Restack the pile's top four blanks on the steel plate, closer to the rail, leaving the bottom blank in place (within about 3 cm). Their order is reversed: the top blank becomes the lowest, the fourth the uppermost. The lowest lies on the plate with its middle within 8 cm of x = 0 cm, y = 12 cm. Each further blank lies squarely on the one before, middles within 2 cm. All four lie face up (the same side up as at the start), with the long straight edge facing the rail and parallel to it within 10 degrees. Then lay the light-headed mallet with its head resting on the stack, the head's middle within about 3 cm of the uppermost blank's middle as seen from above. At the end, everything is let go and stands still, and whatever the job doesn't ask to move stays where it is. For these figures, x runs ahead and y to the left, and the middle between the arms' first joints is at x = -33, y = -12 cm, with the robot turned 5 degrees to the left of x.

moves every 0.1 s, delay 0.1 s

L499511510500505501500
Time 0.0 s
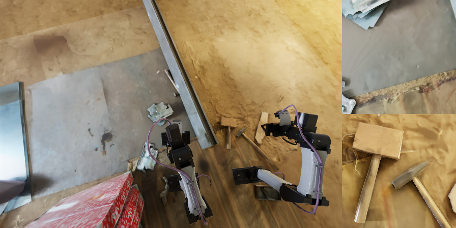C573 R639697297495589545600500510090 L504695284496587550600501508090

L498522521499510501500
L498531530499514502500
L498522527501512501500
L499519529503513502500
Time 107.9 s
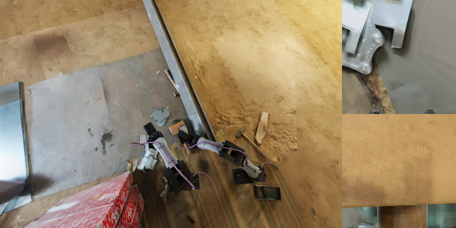C573 R520790297470588536589512544049 L466753278475597499501501600022

R500502499
R500502499
hold
hold
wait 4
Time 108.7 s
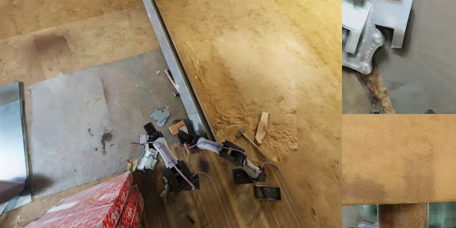C573 R520790297470589535589512544049 L466753278475597499501501600022

hold
R504490496
R507479492
R510468488
R506452489501500503500
R502435491503500505500
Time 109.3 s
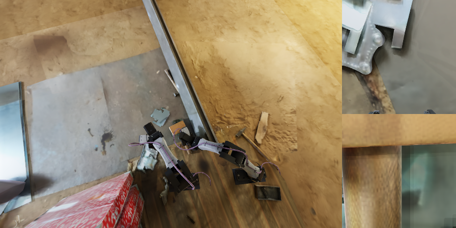C573 R525792293475591533589509544049 L466753278475597499501501600022

R505430490503500505500
R511433486503500504500
R517437484502501502500
R513455489
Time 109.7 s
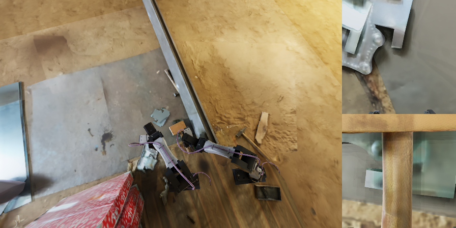C573 R527775289471589534589512545049 L466754278475597499501501600022

R508470496
R505483500
R504488501
R503487502
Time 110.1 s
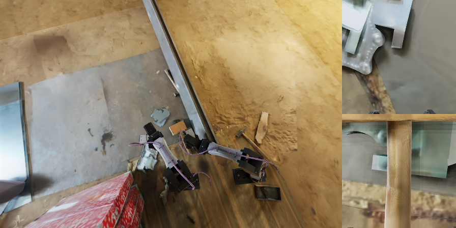C573 R529769286471590533589512545049 L466754278475597499501501600022

R501486503503501501500
R500486503503500502500
R499487503502500502500
R499491502
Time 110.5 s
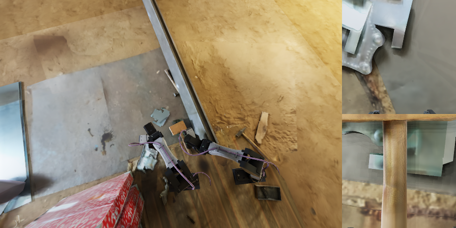C573 R530767286471589534589512544049 L466754278475597499501501600022

R499496501
hold
hold
hold
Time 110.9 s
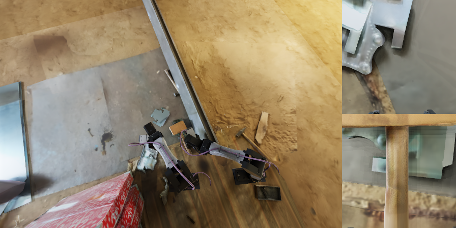C573 R530765287470589535589512544049 L466754278475597499501501600022

hold
hold
hold
hold
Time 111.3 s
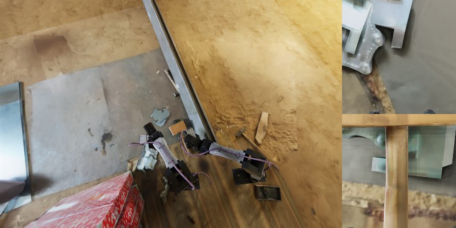C573 R530765287470589535589512544049 L466754278475597499501501600022

hold
hold
hold
hold
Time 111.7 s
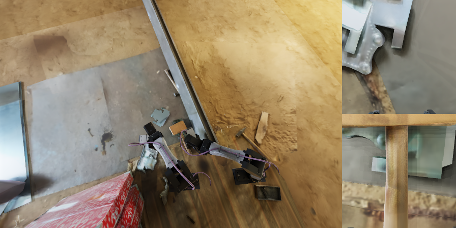C573 R530765287470589535589512544049 L466754278475597499501501600022

hold
hold
hold
hold
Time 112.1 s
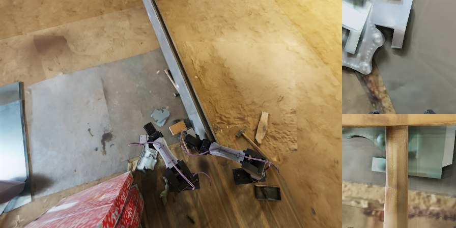C573 R530765287470589535589512544049 L466754278475597499501501600022

done
